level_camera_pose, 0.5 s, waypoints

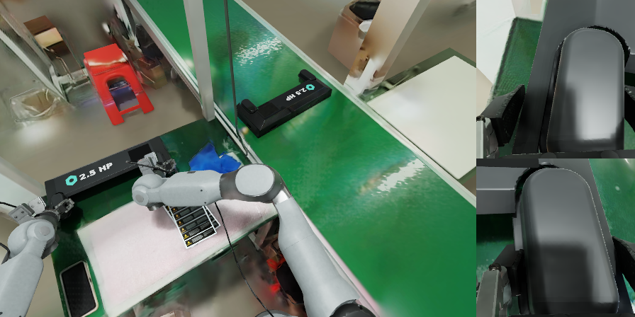R -305 897 551, -9 69 72, 92 -21 32, 68. L -664 898 356, -37 74 56, 75 -12 65, 74. Camera 939, 0 84 54, 100 0 0
R424724388491569572592479532068 L334724339463574556575488565074

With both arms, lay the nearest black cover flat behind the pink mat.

R424725389492569572593479530028 L335725340463574557576488564035
